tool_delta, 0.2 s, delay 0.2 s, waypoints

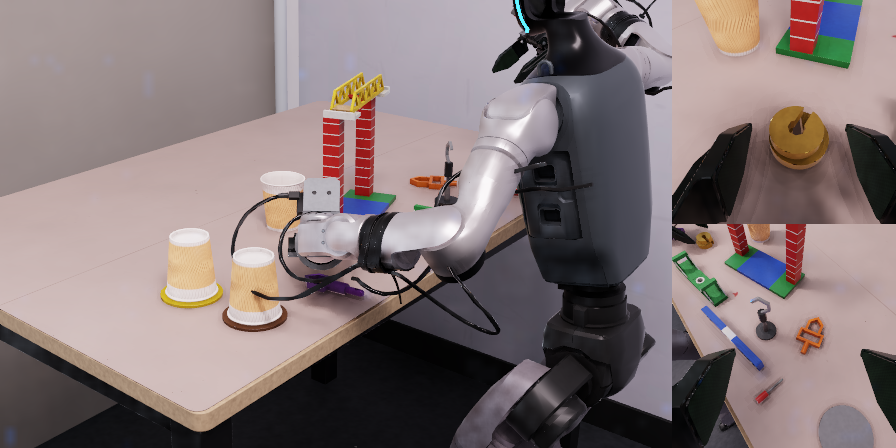R 299 356 1602, -77 59 -24, -28 1 96, 82. L -12 534 1260, 2 42 91, 100 -1 -1, 62. Camera 564, 0 37 93, 100 -1 0

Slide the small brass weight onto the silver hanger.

R500500500499499501500 L494500511500501501501
